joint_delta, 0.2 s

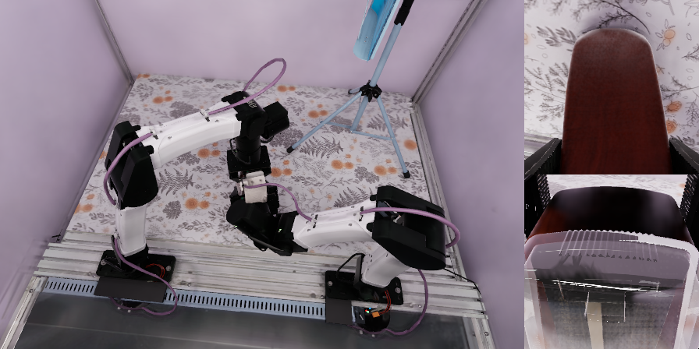R joints 78 90 40 10 54 31, 210 15 132, 89 26 -38, 31 -95 5, 76. L joints -50 111 103 -82 1 -65, 231 23 152, -2 -1 -100, 26 -97 1, 57. Camera -182 -34 840, 53 3 -85, 9 -100 2

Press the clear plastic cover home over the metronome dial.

R556464503422546565501 L508500500509481492490
